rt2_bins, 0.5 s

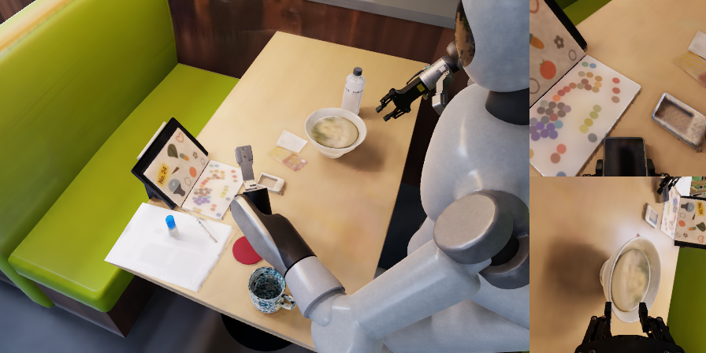R 221 -354 171, 60 43 -67, 67 18 72, 35. L 512 27 24, 38 -51 -77, -80 -60 0, 57. Camera 184 667 987, 25 -60 -76, -92 -39 0

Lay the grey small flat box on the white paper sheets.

0 128 128 128 128 128 128 123 128 128 150 128 128 128 195
